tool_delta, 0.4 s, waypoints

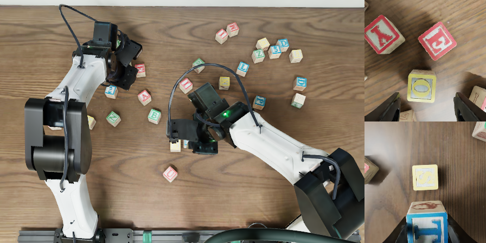R 35 833 237, -38 92 4, 0 -4 100, 30. L -155 850 441, 16 93 31, 87 1 -49, 47. Camera 911, 1 94 33, 100 -2 0

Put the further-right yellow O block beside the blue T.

R496497513503498502493 L499494511501500507501
